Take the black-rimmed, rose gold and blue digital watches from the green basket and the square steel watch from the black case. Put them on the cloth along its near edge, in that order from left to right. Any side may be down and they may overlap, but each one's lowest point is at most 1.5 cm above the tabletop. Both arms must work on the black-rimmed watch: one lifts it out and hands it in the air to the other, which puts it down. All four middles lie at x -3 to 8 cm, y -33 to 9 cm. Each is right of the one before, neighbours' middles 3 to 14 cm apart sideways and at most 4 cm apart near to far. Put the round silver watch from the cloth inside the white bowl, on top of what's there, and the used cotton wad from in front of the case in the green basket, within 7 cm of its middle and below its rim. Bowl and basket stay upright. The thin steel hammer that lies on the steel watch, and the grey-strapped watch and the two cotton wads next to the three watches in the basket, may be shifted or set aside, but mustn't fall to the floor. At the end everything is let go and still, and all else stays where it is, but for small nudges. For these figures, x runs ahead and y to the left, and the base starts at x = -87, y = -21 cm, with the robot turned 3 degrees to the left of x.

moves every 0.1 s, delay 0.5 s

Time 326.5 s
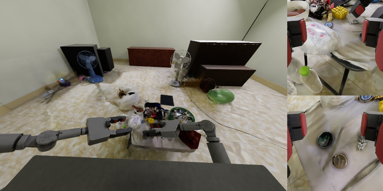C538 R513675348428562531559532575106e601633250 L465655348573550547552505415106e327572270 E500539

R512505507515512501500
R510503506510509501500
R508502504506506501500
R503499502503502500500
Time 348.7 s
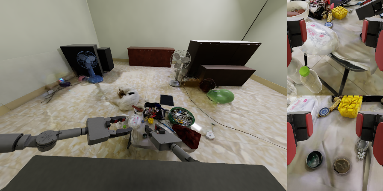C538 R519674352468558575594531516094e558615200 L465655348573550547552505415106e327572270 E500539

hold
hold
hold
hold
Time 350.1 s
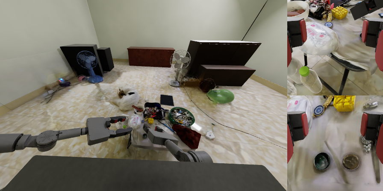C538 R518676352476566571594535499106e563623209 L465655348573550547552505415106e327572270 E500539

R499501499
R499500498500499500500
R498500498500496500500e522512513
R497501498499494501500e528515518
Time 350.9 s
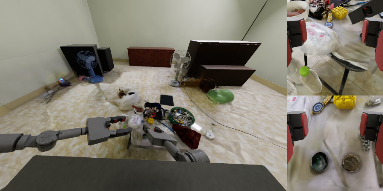C538 R517679353475565572594534502106e571628212 L465655348573550547552505415106e327572270 E500539

R497501495499482500500
R498500495500480500500
R501501495500480500500e533501533
R500499495499480501500e525498533
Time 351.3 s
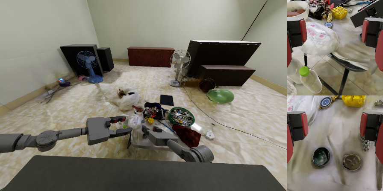C538 R514679352464564568593534516106e584633220 L465655348573550547552505415106e327572270 E500539

R500498495499480501500
R501499495499479500500
R502499496500479500500
R503499497500480500500
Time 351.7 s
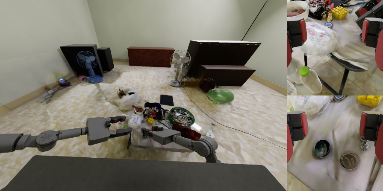C538 R513679350448565556585534540106e599636232 L465655348573550547552505415106e327572270 E500539

R502498498500482500500
R502498499499484500500
R503499498499486500500
R503499498499488500500e495488527
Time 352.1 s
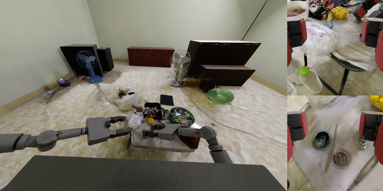C538 R513679348433565537569534564106e609634248 L465655348573550547552505415106e327572270 E500539

R502499499500491500500e493490521
R501499500500493500500
R501500499499495500500
R501500500499497500500
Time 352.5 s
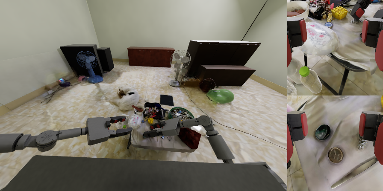C538 R514679347426565519550534580105e613629263 L465655348573550547552505415106e327572270 E500539

hold
hold
R500495499
R500489499
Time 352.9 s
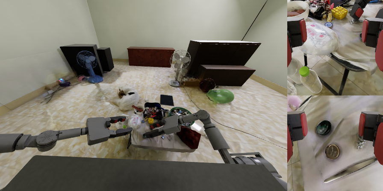C538 R515679347425565509539534586105e612625272 L465655348573550547552505415106e327572270 E500539

R503489502503503501500
R504489505507506502500
R506497506511512503500
R507503507514516504500
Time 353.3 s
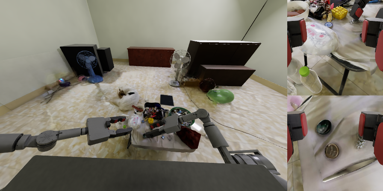C538 R516679346424565507538534586106e612624273 L465655348573550547552505415106e327572270 E500539

R509508506515517504500
R509509508515517504500
R509507511515517504500e482505420
R509507510516517504500e475498423
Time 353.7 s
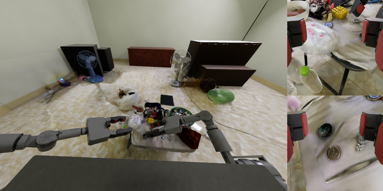C538 R516675347424563517543529586106e613627265 L465655348573550547552505415106e327572270 E500539

R508506509514515504500
R506506506511513504500
R505504504507509503500
R503502503504506502500
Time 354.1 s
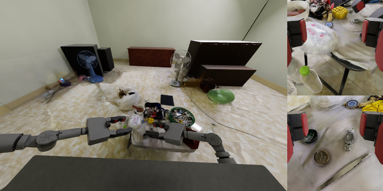C538 R520678351429552548562512578106e613634233 L465655348573550547552505415106e327572270 E500539

R501501501502503501500
hold
hold
hold
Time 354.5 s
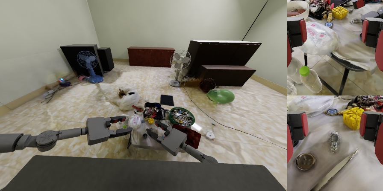C538 R523680355439537570576501565106e604633210 L465655348573550547552505415106e327572270 E500539

hold
R498501500499501499484
R497503499498503499484
R498505499498504498479
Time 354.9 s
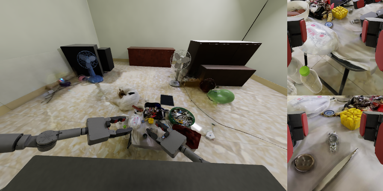C538 R524680355442534574579500562106e601632207 L465655348573550547552505415106e327572270 E500539

R498506500498505498486
R497508501499503499500
R497509501
R499509501500501500512
R500507501500501500492
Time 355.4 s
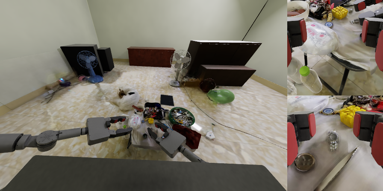C538 R523681355444536575580501559070e599631206 L465655348573550547552505415106e327572270 E500539

R500504501500500500508
hold
hold
R500500500500500500514
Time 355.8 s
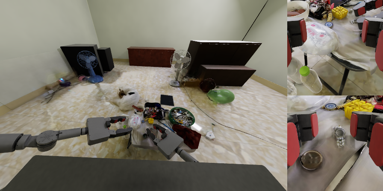C538 R521684355447538576582501557059e595631205 L465655348573550547552505415106e327572270 E500539

hold
hold
R500499500500500500517
hold
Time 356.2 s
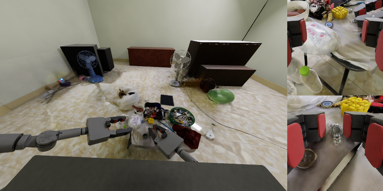C538 R522686356448538576583501556052e596631205 L465655348573550547552505415106e327572270 E500539

R500500500500500500506
R500500500500500500515
hold
R500499500500500500507
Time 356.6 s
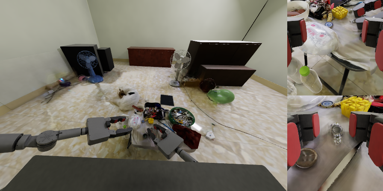C538 R522686356448538576583501556061e596631205 L465655348573550547552505415106e327572270 E500539

R500500500500500500510
hold
R500499500500500500512
R500499500500500500505
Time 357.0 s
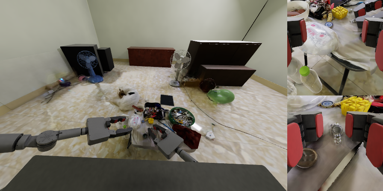C538 R522686356448538576583501556052e596631205 L465655348573550547552505415106e327572270 E500539

hold
R500500500500500500514
hold
hold
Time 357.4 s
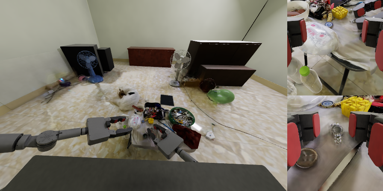C538 R522686356448538576583501556063e596631205 L465655348573550547552505415106e327572270 E500539

R500499500500500500518
hold
hold
R500500500500500500510
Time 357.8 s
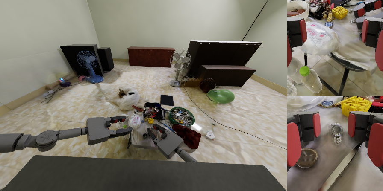C538 R522686356448538576583501556050e596631205 L465655348573550547552505415106e327572270 E500539

hold
R500499500500500500510
R500499500500500500506
hold
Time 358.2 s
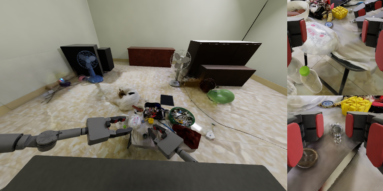C538 R522686356448538576583501556057e596631205 L465655348573550547552505415106e327572270 E500539

R500500500500500500513
hold
hold
R500500500500500500511
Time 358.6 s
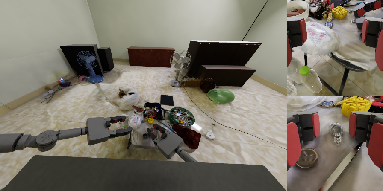C538 R522686356448538576583501556053e596631205 L465655348573550547552505415106e327572270 E500539

hold
R500499500500500500505
R500499500500500500515
hold
